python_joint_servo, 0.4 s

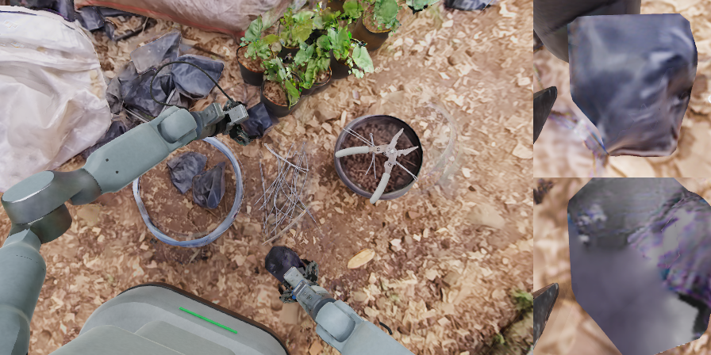R joints -23 34 -83 96 39 -12 6, 208 -168 13, 15 39 -91, 93 -37 0, 101. L joints 28 -62 31 -52 -33 14 20, 598 106 57, 47 -48 -74, -72 -70 -1, 101. Camera 320 -53 1190, 11 5 -99, 37 -93 0
right.servo_j([-0.406, 0.592, -1.455, 1.680, 0.683, -0.213, 0.101])
right.gripper.move(0.101)
left.servo_j([0.496, -1.087, 0.534, -0.899, -0.581, 0.240, 0.358])
left.gripper.move(0.101)

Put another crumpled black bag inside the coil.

right.servo_j([-0.416, 0.605, -1.454, 1.659, 0.688, -0.204, 0.104])
left.servo_j([0.482, -1.123, 0.540, -0.838, -0.574, 0.220, 0.366])
